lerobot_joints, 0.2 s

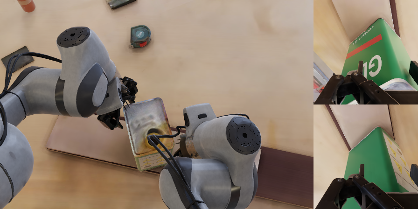R joints 5 -33 31 -160 42 141 -60, 328 -54 232, 14 29 -95, -89 46 1, 73. L joints -15 -9 -4 -136 -19 122 107, 419 95 235, -13 -23 -96, 89 -45 -1, 73. Camera 114 -7 1099, 37 2 -93, 5 -100 0
{"right_j1.pos": 5.5, "right_j2.pos": -33.2, "right_j3.pos": 31.2, "right_j4.pos": -159.8, "right_j5.pos": 41.5, "right_j6.pos": 141.0, "right_j7.pos": -59.6, "right_grip.pos": 83, "left_j1.pos": -15.4, "left_j2.pos": -8.7, "left_j3.pos": -4.1, "left_j4.pos": -136.0, "left_j5.pos": -19.4, "left_j6.pos": 122.5, "left_j7.pos": 106.8, "left_grip.pos": 83}

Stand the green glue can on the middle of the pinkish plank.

{"right_j1.pos": 5.6, "right_j2.pos": -44.5, "right_j3.pos": 25.7, "right_j4.pos": -161.2, "right_j5.pos": 37.5, "right_j6.pos": 129.8, "right_j7.pos": -59.9, "right_grip.pos": 83, "left_j1.pos": -13.3, "left_j2.pos": -9.6, "left_j3.pos": -1.7, "left_j4.pos": -131.6, "left_j5.pos": -18.0, "left_j6.pos": 116.6, "left_j7.pos": 108.8, "left_grip.pos": 83}
